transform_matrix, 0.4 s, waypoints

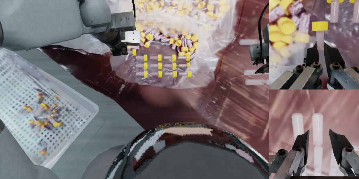R 411 -381 499, 0 0 -100, 100 0 0, 31. L 485 69 470, 12 -25 -96, -99 -1 -12, 10. Camera 109 39 1233, 29 0 -96, 0 -100 0
right matrix: -0.003 1.000 -0.001 0.411 1.000 0.003 0.002 -0.381 0.002 -0.001 -1.000 0.499; gripper: 0.031
left matrix: -0.022 -0.993 0.117 0.485 -0.968 -0.008 -0.249 0.069 0.248 -0.118 -0.961 0.470; gripper: 0.010

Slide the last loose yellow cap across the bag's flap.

right matrix: -0.014 1.000 -0.001 0.411 1.000 0.014 0.002 -0.381 0.002 -0.001 -1.000 0.499; gripper: 0.032
left matrix: 0.008 -1.000 0.022 0.482 -0.970 -0.014 -0.241 0.080 0.241 -0.019 -0.970 0.468; gripper: 0.000
